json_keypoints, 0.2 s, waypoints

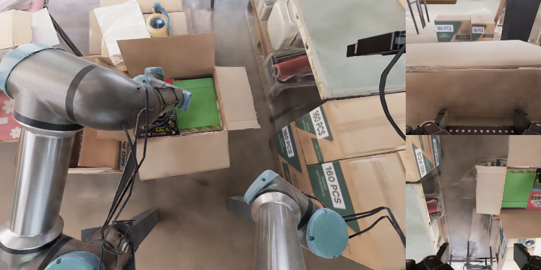R 377 -367 837, 48 2 -88, 0 100 2, 87. L 398 115 227, -80 4 -60, 4 100 0, 88. Camera 162 30 1156, 24 -11 -96, -15 -99 8
{"right": {"points": [319.4, -369.1, 941.7, 377.4, -420.6, 835.6, 376.9, -313.3, 837.5]}, "left": {"points": [494.6, 110.9, 299.0, 400.6, 169.0, 227.6, 396.1, 61.5, 227.2]}}

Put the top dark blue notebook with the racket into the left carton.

{"left": {"points": [482.7, 110.3, 316.7, 405.1, 169.0, 228.2, 400.6, 61.6, 226.2]}}
